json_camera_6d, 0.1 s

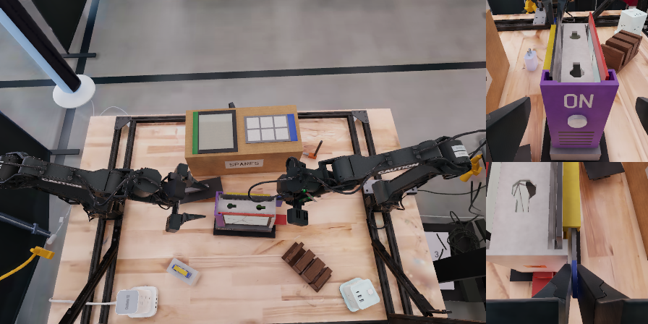R 114 109 914, -56 32 76, 5 -91 42, 3. L -116 115 866, 90 22 37, -5 91 -42, 79. Camera 1034, -1 -41 -91
{"right": {"position": [0.114, 0.109, 0.914], "rotation": [-0.825, -0.270, -0.497, 0.046, -0.908, 0.416], "gripper": 0.003}, "left": {"position": [-0.116, 0.115, 0.866], "rotation": [0.423, -0.359, -0.832, -0.049, 0.908, -0.416], "gripper": 0.079}}

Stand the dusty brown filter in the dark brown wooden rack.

{"right": {"position": [0.126, 0.109, 0.915], "rotation": [-0.824, -0.269, -0.498, 0.046, -0.909, 0.414], "gripper": 0.000}, "left": {"position": [-0.116, 0.114, 0.866], "rotation": [0.423, -0.359, -0.832, -0.049, 0.908, -0.416], "gripper": 0.079}}
